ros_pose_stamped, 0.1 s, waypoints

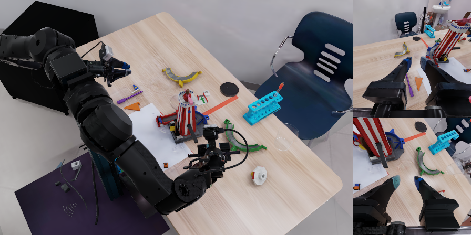R 334 -190 118, 54 52 -67, 80 -57 21, 33. L 236 215 202, 90 -34 -27, -35 -94 0, 20. Camera -98 -572 1094, 33 47 -82, 83 -56 1
right_pose: {position: {x: 0.3342, y: -0.1897, z: 0.1180}, orientation: {x: -0.791, y: -0.455, z: -0.397, w: 0.099}}
right_gripper: {position: 0.0329}
left_pose: {position: {x: 0.2363, y: 0.2154, z: 0.2022}, orientation: {x: 0.783, y: -0.141, z: 0.596, w: 0.107}}
left_gripper: {position: 0.0196}

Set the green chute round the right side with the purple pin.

right_pose: {position: {x: 0.3405, y: -0.2290, z: 0.1120}, orientation: {x: -0.824, y: -0.402, z: -0.398, w: 0.008}}
right_gripper: {position: 0.0336}
left_pose: {position: {x: 0.2357, y: 0.2147, z: 0.2020}, orientation: {x: 0.783, y: -0.142, z: 0.596, w: 0.108}}
left_gripper: {position: 0.0203}
